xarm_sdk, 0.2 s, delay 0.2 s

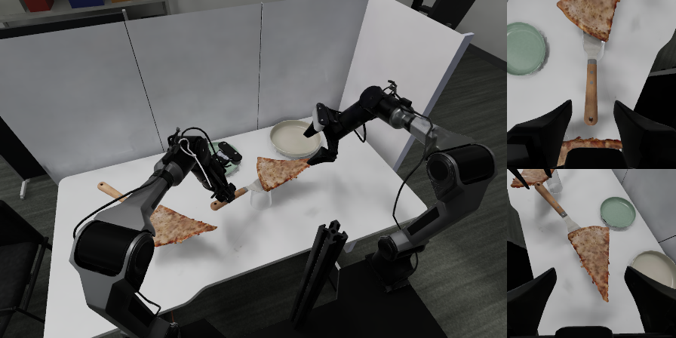R 318 -199 234, 27 56 -78, 93 -35 8, 99. L 280 78 191, 13 -28 -95, -92 -39 -1, 59. Camera -201 155 822, 63 -22 -75, -33 -94 0
right.set_servo_cartesian([318.1, -199.3, 234.3, 174.4, -38.3, 73.0])
right.set_gripper_position(843)
left.set_servo_cartesian([279.9, 77.8, 190.7, -179.5, -17.9, -67.4])
left.set_gripper_position(499)

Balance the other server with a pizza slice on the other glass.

right.set_servo_cartesian([314.2, -198.7, 235.1, 175.2, -38.8, 72.8])
right.set_gripper_position(850)
left.set_servo_cartesian([263.5, 93.4, 234.7, -176.1, -23.4, -68.6])
left.set_gripper_position(508)
